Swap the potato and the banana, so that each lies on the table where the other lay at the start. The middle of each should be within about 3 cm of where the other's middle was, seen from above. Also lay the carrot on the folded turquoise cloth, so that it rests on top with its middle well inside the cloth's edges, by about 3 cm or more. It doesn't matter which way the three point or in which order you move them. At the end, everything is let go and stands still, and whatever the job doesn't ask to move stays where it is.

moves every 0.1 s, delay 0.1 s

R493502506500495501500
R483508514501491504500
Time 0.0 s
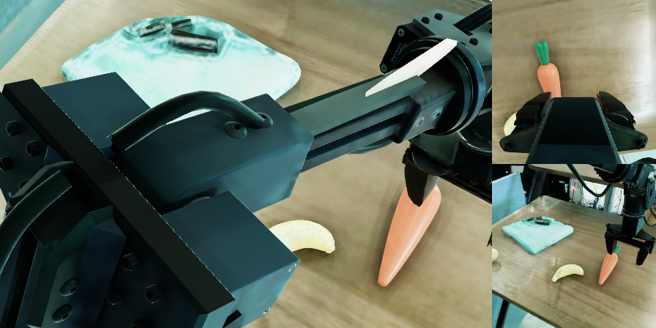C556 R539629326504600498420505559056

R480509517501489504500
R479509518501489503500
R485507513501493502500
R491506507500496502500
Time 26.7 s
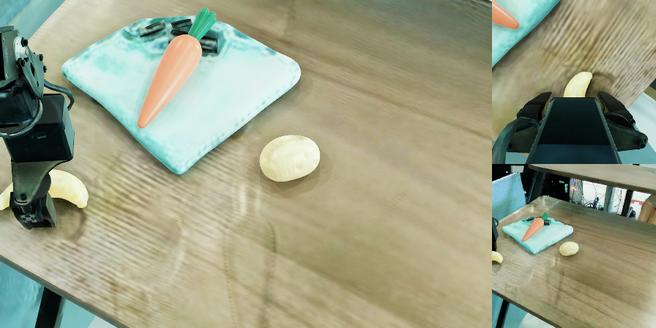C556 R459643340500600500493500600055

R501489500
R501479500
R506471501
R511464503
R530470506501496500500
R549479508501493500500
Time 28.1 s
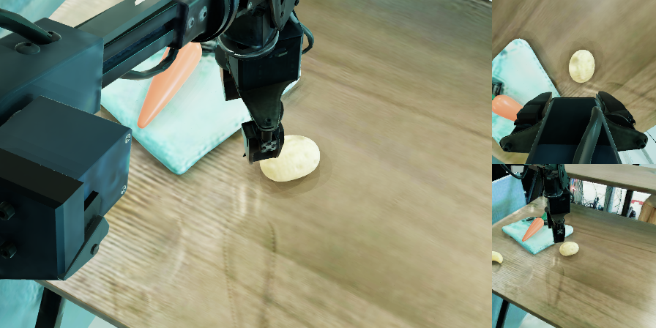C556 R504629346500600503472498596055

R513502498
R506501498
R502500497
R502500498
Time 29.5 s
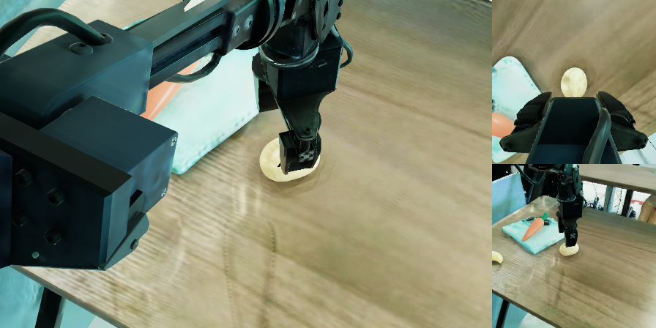C556 R508633346500600500472500596055

R500526500
R500520500
R499514499
R498511499
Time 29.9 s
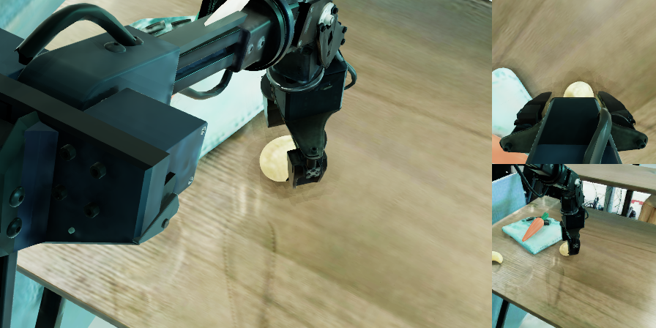C556 R509640347501600501472499596055

R499506499
R499504499
R499502499
R499502499
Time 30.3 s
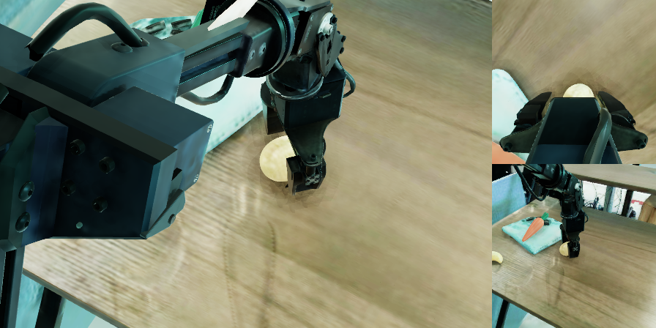C556 R509642347501600501472499596055

R499502499
hold
hold
hold
hold
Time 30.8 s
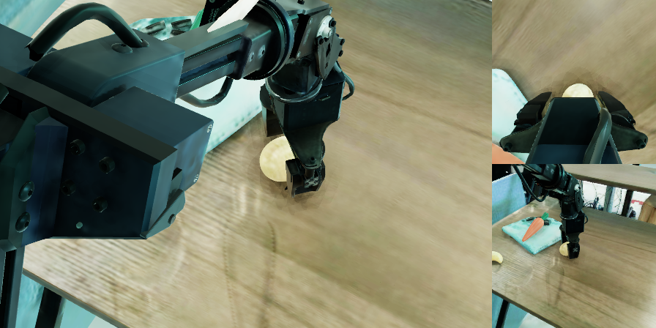C556 R509642347501600502472499596055

hold
R500500500500499500460
R499500500500499500460
R500500500499500500460
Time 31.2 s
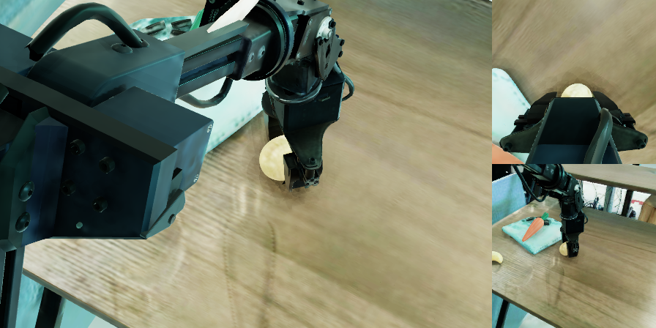C556 R509642347501600502471499596036

R500500501500500500465
R500500500500500500465
R500500500500500500465
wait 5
R500492500
R500484499
R500480491
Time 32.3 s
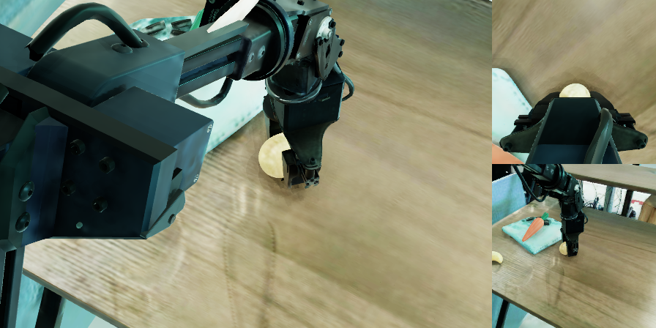C556 R509642346500600500471500596036

R500478482
R501483467
R501491456
R502500462
